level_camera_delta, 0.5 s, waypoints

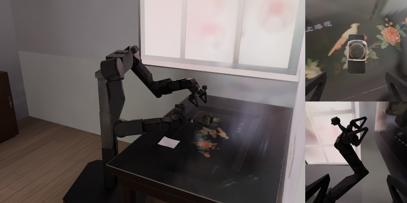R 192 667 1637, 36 -8 93, -2 100 9, 99. L 349 681 1825, 43 80 -41, -70 1 -71, 99. Base. Camera 840, 0 34 94, 100 0 0

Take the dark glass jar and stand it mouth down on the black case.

R500500500500501501501 L499498499500500500501 B500500500
